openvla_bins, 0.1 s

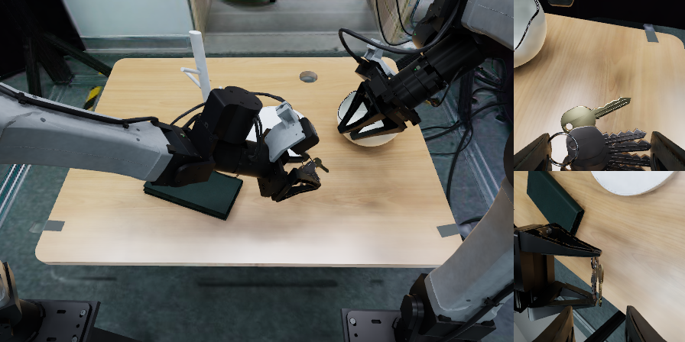R 159 -71 514, -66 51 56, 73 24 64, 35. L 89 -2 545, 88 16 45, 18 76 -62, 63. Camera 556, -2 -56 -83

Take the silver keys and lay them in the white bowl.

127 129 127 127 125 131 88 128 128 128 128 128 127 155
